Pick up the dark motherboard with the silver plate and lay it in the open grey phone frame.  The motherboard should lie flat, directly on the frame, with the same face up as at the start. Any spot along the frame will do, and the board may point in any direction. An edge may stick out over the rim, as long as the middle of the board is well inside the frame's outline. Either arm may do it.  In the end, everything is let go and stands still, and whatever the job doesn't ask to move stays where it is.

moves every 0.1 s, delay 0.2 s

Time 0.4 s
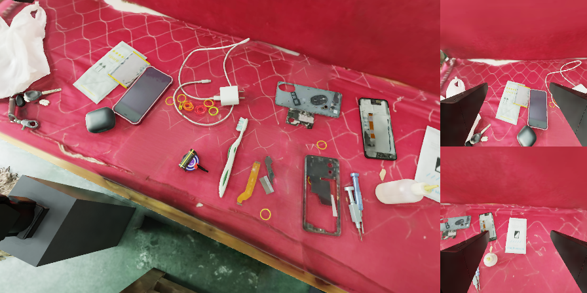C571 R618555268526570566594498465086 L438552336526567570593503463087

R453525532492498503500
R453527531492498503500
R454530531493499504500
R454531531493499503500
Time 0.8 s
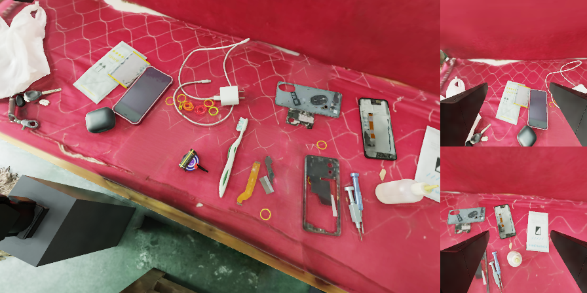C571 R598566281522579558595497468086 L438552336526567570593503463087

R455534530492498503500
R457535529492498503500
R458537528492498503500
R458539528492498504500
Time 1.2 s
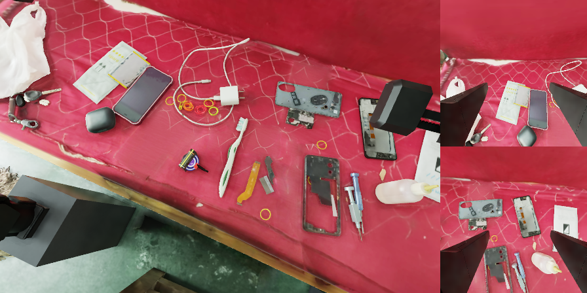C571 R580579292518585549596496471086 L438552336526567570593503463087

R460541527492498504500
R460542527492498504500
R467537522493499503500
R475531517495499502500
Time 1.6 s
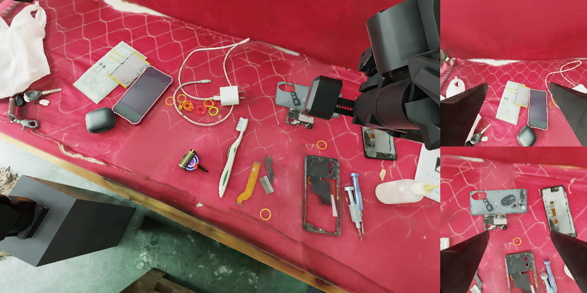C571 R564596302514591539596497473086 L438552336526567570593503463087

R483520511497499501500
R489512507
R495505503
R499501502
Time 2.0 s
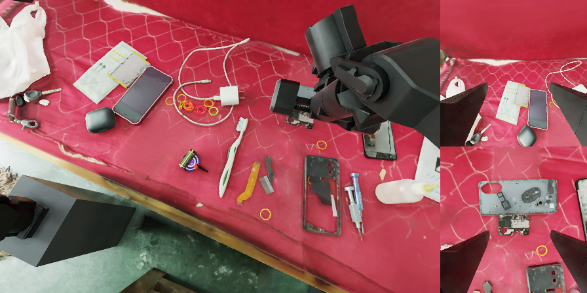C571 R555607308511594533597497475086 L438552336526567570593503463087

hold
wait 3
R499505503
R500509507
R500514508
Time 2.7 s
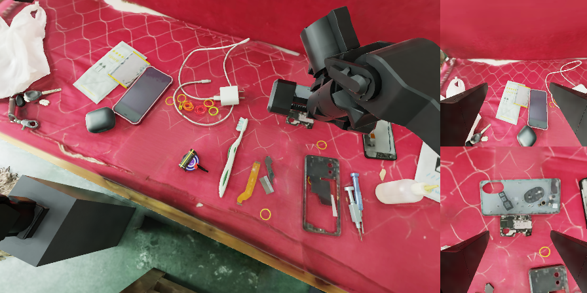C571 R554608309511594533597497475086 L438552336526567570593503463087

R500516508500500501500
R499516505
R500514503
R500512501
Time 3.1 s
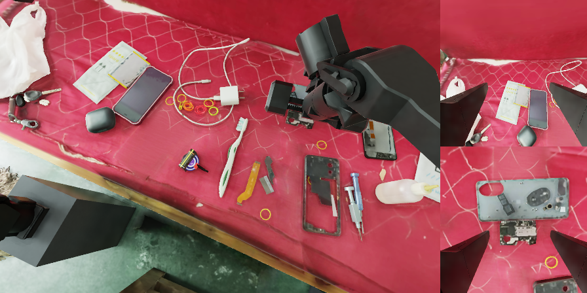C571 R554614311511594533597498474086 L438552336526567570593503463087

R500510500
R500508499
R500506500
R500505500
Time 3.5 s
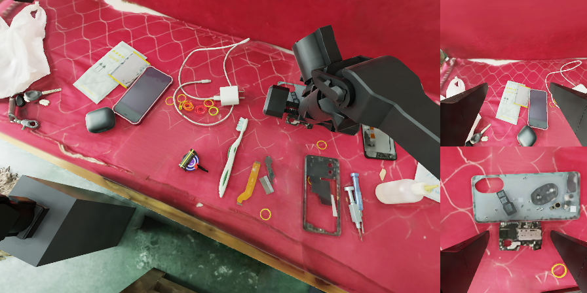C571 R554618312511594533597498474086 L438552336526567570593503463087

R500505499
R499505499
R500504499
R500504499
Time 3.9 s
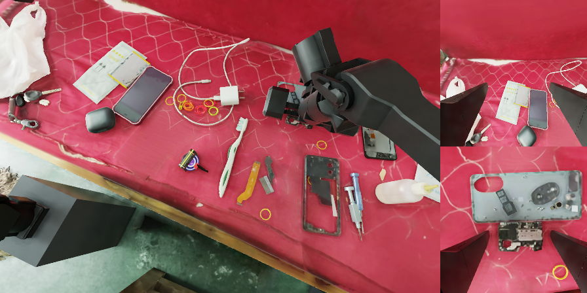C571 R554619312510594533597498475086 L438552336526567570593503463087

R501504499
R500504499
R500504499
R500503499
R500503499
R500502500
R500502499
R500502499500500500492
R500502500500500500492
R500502499499500500489
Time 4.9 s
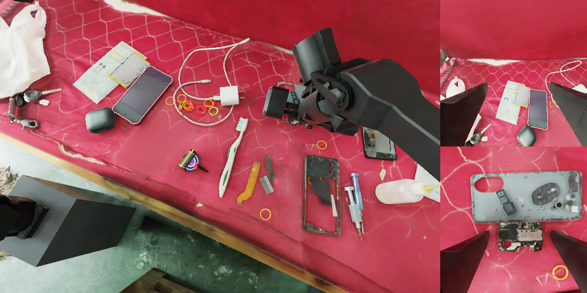C571 R554619312510594533597498475084 L438552336526567570593503463087

R502501500
R499502500500500500488
R501502499
R501502499500500500486
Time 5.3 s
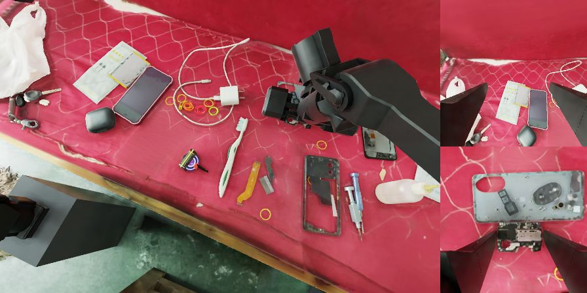C571 R554619312510594533597499475066 L438552336526567570593503463087

R502501499499500500491
R501502499499500500492
R500500500500500500494
R499500500500500500494
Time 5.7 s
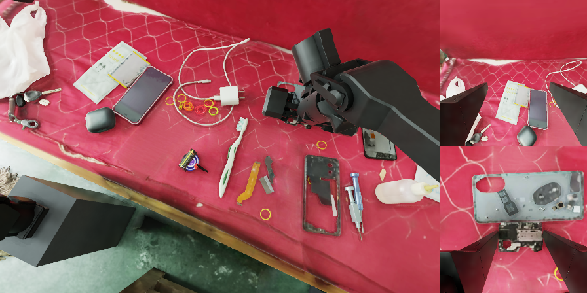C571 R554619312510594534597499475061 L438552336526567570593503463087

R499501499500500500494
R500501500500500500504
hold
hold
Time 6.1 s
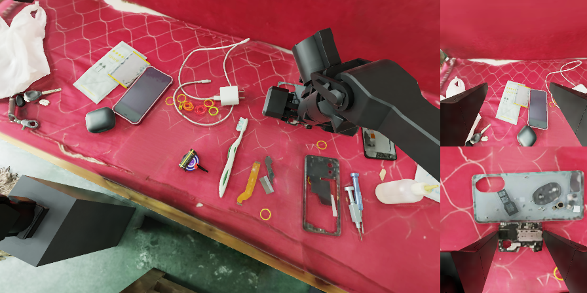C571 R554619312510594534597499475061 L438552336526567570593503463087

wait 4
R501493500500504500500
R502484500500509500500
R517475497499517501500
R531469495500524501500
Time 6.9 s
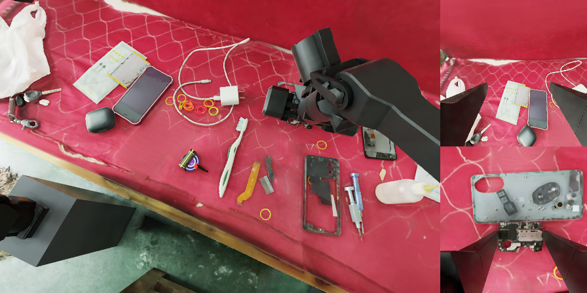C571 R554618311512594532596498472061 L438552336526567570593503463087

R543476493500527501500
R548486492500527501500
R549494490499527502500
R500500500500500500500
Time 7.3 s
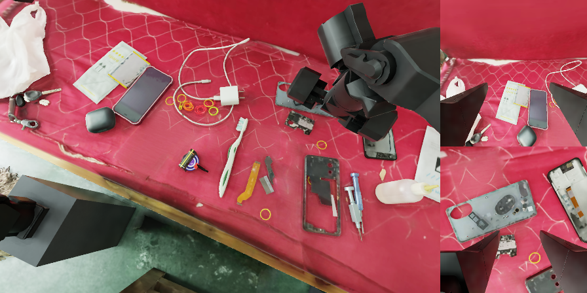C571 R568609309522594526581497442055 L438552336526567570593503463087

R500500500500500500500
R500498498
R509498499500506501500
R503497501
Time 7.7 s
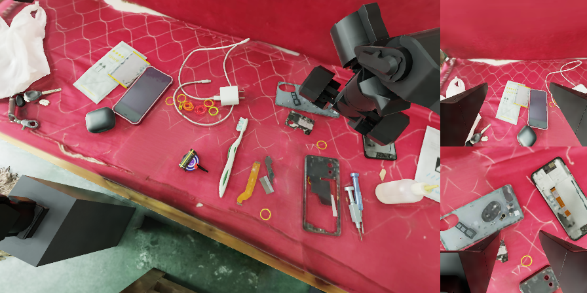C571 R573610308524595522575496434054 L438552336526567570593503463087

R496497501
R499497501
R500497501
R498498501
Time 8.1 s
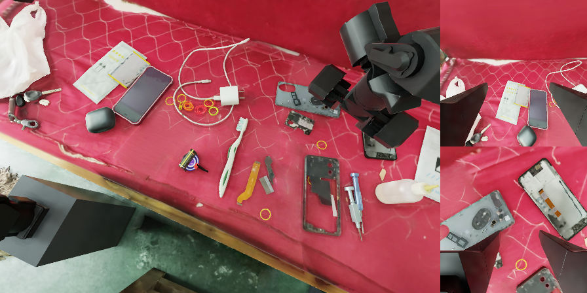C571 R576609308525595520572496431054 L438552336526567570593503463087

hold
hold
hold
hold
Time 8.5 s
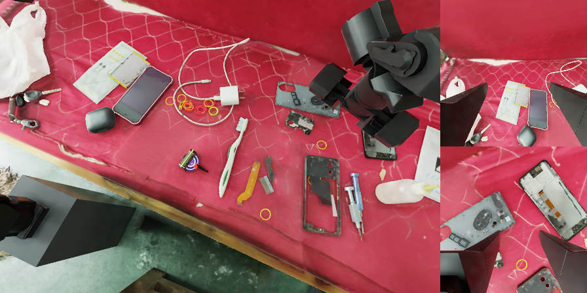C571 R575609308525594521572496431054 L438552336526567570593503463087

R486496498501494500532
R472492497501489500532
R454491496502483499519
R444492495502480499500
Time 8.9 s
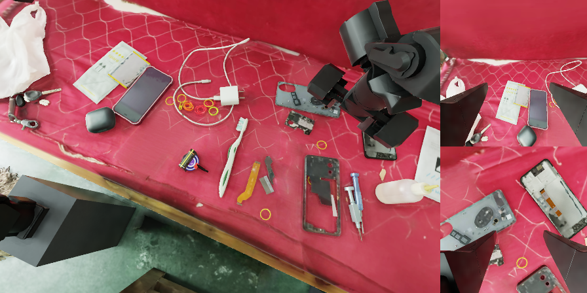C571 R572608307524594523575496434077 L438552336526567570593503463087

R456496495502484499500
R472498497501489499500
R490500499500496500500
R496499500
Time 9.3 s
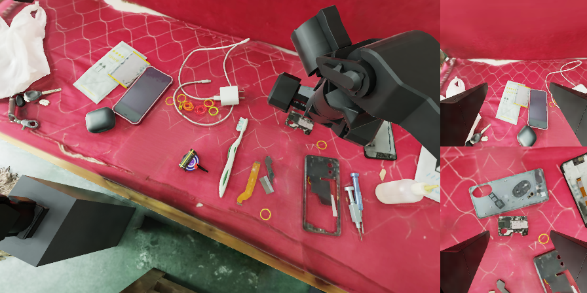C571 R554606305519594530589497454086 L438552336526567570593503463087

hold
hold
hold
hold
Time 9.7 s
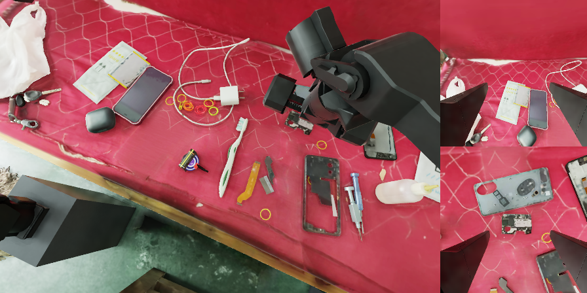C571 R553606305518594530589497455086 L438552336526567570593503463087

hold
R501506503500500499491
R502511507500500499491
R503516509
R503519509
R503519506
R502518503500501500500
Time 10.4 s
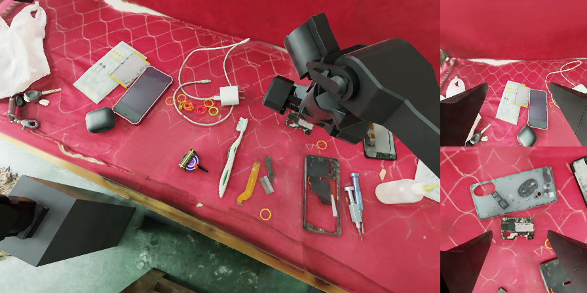C571 R553611308519594530589497455077 L438552336526567570593503463087

R501514501
R501510501
R500506501
R499506501
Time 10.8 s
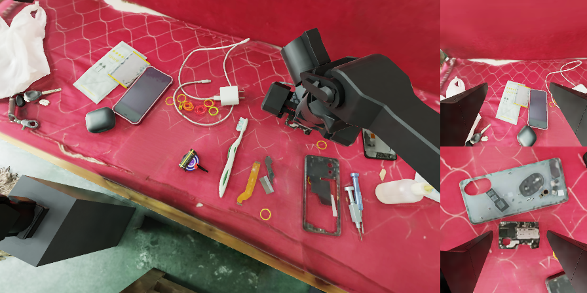C571 R554617309519594530589497455076 L438552336526567570593503463087

R501505500
R501504500
R501503500
R500503499
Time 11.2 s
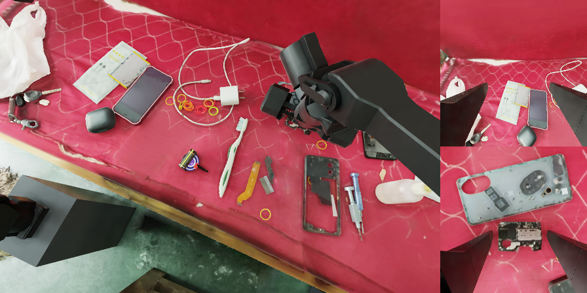C571 R554619309519593530589497455076 L438552336526567570593503463087

R500503499
hold
hold
hold
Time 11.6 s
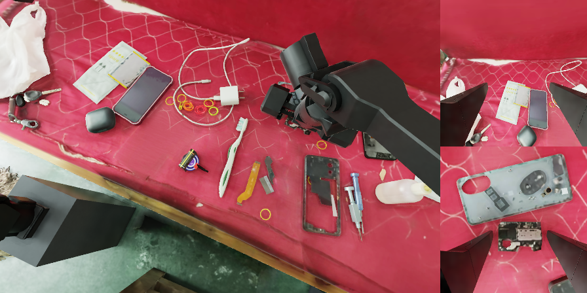C571 R554619309519593531589497455076 L438552336526567570593503463087

R501503500
hold
R500501500500500500494
R500501500500500500494
R501501500500500500490
hold
R501501500499500500486
R501501499499500499491
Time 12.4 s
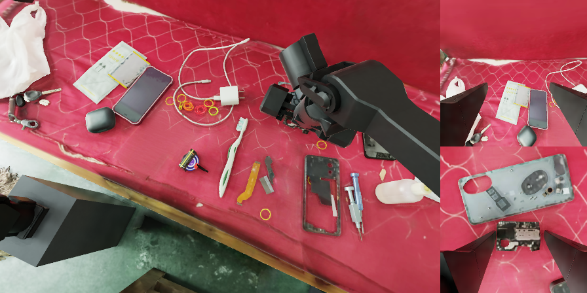C571 R554619309518593531589498455065 L438552336526567570593503463087

R500500499500500499492
R501501499500501500494
R501500500500501500494
R501501500499500500494
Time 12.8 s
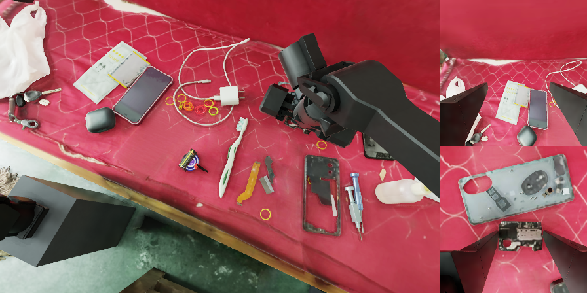C571 R554619309519593531589497455061 L438552336526567570593503463087

R500500500500500500504
hold
hold
hold
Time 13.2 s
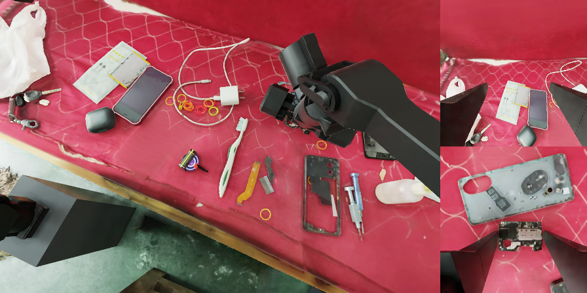C571 R554619309518593531589498454061 L438552336526567570593503463087

hold
R501492500500503500500
R503484499500506500500
R518477497501513499500
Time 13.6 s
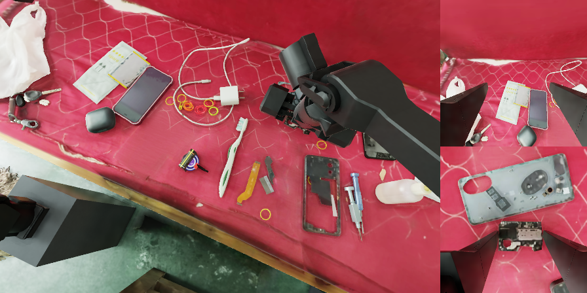C571 R554619309519593531589497454058 L438552336526567570593503463087

R531472496501518499500
R543479496501521499500
R500500500500500500500
R500500500500500500500
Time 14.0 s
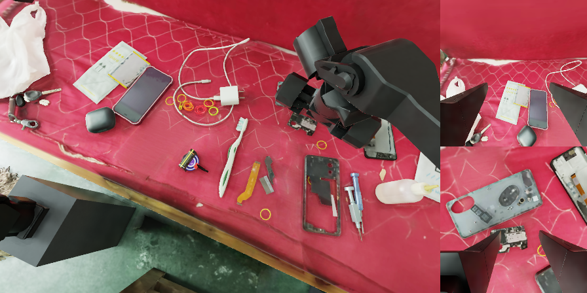C571 R563611308527593526578495438054 L438552336526567570593503463087

R500496499
R508493500501504501500
R503497502
R496498500
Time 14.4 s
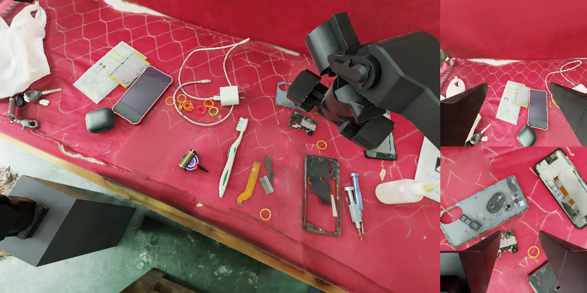C571 R566610307528593524575494434054 L438552336526567570593503463087

R497497500
R498498501
hold
R499498501
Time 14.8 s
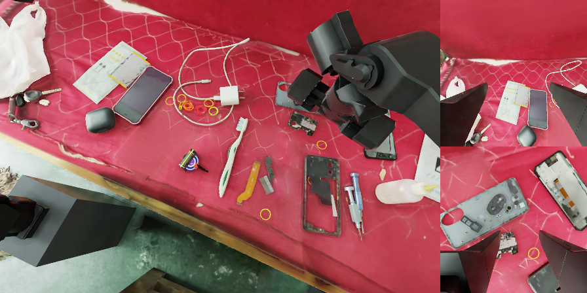C571 R566610307528593525576494435054 L438552336526567570593503463087

hold
hold
R493497499500496501532
R487493498500492502532
R478490495499487503519
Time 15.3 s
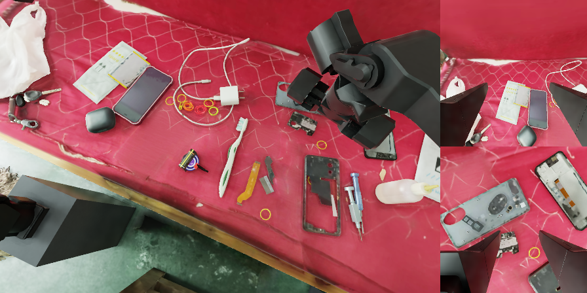C571 R565609307527593525576495435060 L438552336526567570593503463087

R473490494499484504500
R478493495499487504500
R485497497499492502500
R495499499500497501500
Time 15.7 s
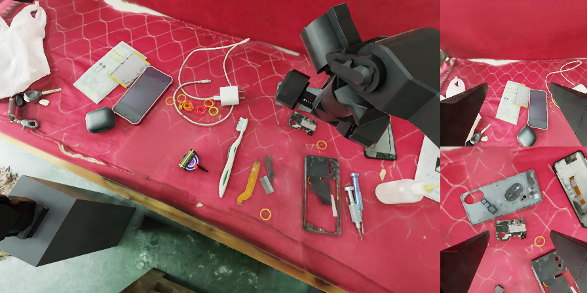C571 R557606306518594528586498449086 L438552336526567570593503463087

hold
hold
hold
hold
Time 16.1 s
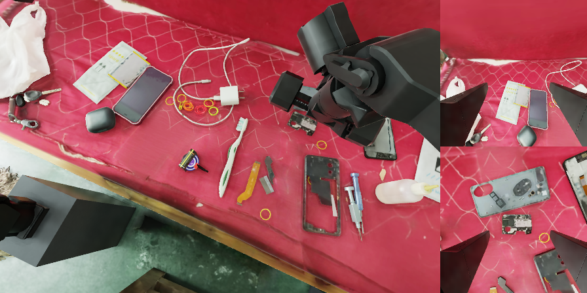C571 R554605305515595529588500453086 L438552336526567570593503463087

R500506503500500500491
R501512507500500499491
R503519507
R503521507
R503521505
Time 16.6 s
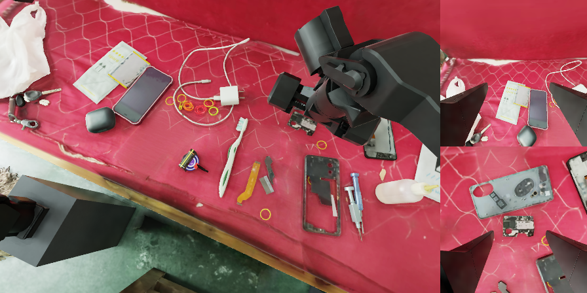C571 R554608306515595528588500453076 L438552336526567570593503463087

R501520503
R501516501
R501511501
R500507500
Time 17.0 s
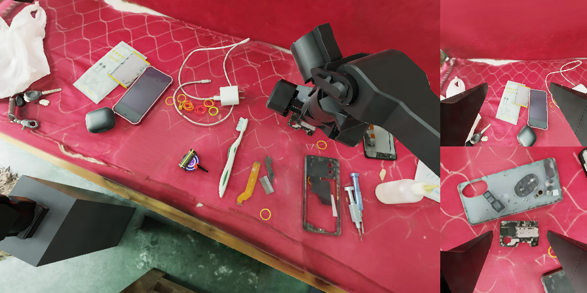C571 R555616308516595528588499453077 L438552336526567570593503463087

R500505500
R500506499
R500505500
R500502500
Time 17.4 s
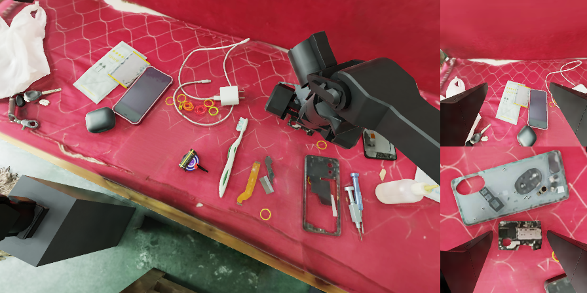C571 R555619308516595528588499453077 L438552336526567570593503463087

hold
R500502500
R501503500
R500503500
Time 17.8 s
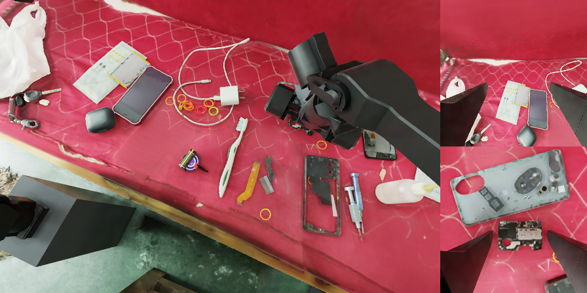C571 R555619308516594529588500453077 L438552336526567570593503463087

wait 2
R500502500
R500502500
R500502500500500501500
R500502499
R500502499
R501503499
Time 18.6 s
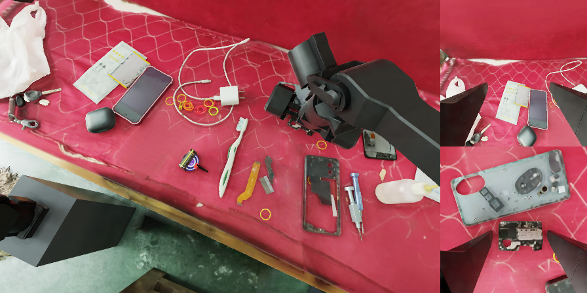C571 R555619308515594529588500453076 L438552336526567570593503463087

R500502500
R500502499
R500502499
hold
R500502499
R501502499
R500502499
R500502499500499499493
R501502500500500499493
R500502500499500500490
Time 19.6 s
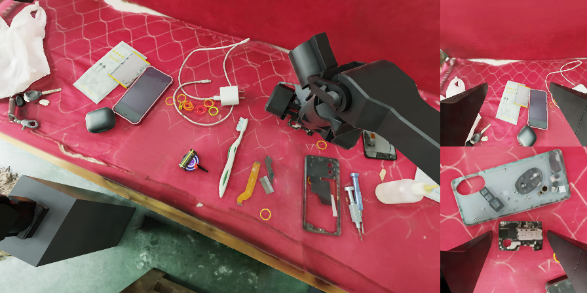C571 R555619308515594529588500453075 L438552336526567570593503463087

hold
R501501499500500500495
R501502499
hold
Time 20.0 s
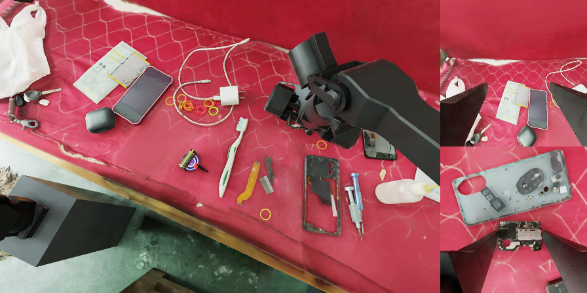C571 R555619308515594529589501454063 L438552336526567570593503463087

hold
R501501499499500499492
R501501499499500499492
R500502499499500499493
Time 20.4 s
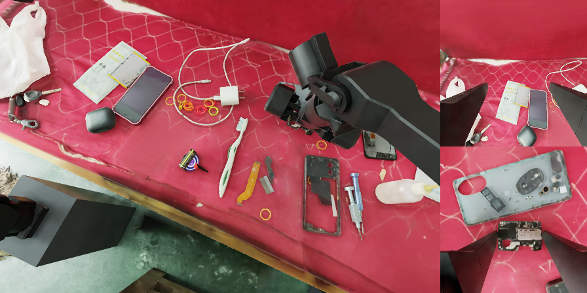C571 R555619308515594530589501454063 L438552336526567570593503463087

R500501500500500500494
R501501499500500500494
R501501499500500500494
R501502499499500500504
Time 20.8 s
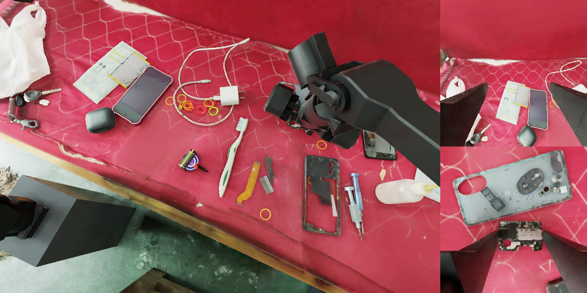C571 R555619308515594530589501454061 L438552336526567570593503463087

hold
hold
R501502499
hold
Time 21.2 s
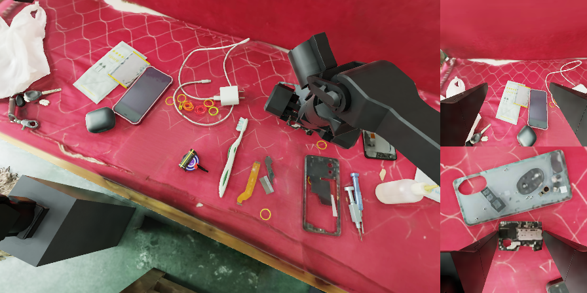C571 R555619308515594530589501454061 L438552336526567570593503463087

R502494499499503499500
R503486499500507499500
R517476499501514499500
R531470497501519499500
R543475496501521500500
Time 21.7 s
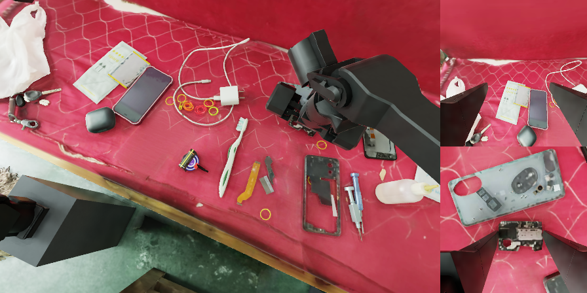C571 R556617307518595527586499448061 L438552336526567570593503463087

R548485495501521500500
R549494495501521499500
R550497494501521499500
R550499493501521499500
